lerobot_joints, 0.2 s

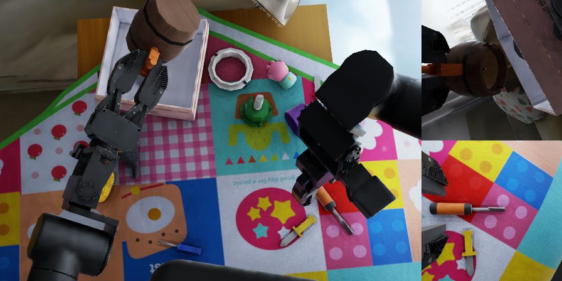R joints -65 -42 91 -89 44 -69 63, 289 -203 47, -20 -11 -97, -52 85 1, 42. L joints 4 17 -15 -90 167 18 7, 515 91 171, 87 -50 -1, 45 77 45, 16. Camera 144 16 1115, 23 -2 -97, -9 -100 0
{"right_j1.pos": -64.7, "right_j2.pos": -42.0, "right_j3.pos": 90.7, "right_j4.pos": -89.0, "right_j5.pos": 43.9, "right_j6.pos": -68.5, "right_j7.pos": 62.9, "right_grip.pos": 50, "left_j1.pos": 4.0, "left_j2.pos": 17.2, "left_j3.pos": -15.4, "left_j4.pos": -90.1, "left_j5.pos": 166.8, "left_j6.pos": 17.8, "left_j7.pos": 7.1, "left_grip.pos": 19}

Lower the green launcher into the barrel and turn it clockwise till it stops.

{"right_j1.pos": -67.6, "right_j2.pos": -41.0, "right_j3.pos": 90.1, "right_j4.pos": -89.1, "right_j5.pos": 43.6, "right_j6.pos": -71.6, "right_j7.pos": 62.4, "right_grip.pos": 51, "left_j1.pos": 3.2, "left_j2.pos": 19.4, "left_j3.pos": -16.0, "left_j4.pos": -84.9, "left_j5.pos": 163.4, "left_j6.pos": 26.1, "left_j7.pos": 4.5, "left_grip.pos": 0}
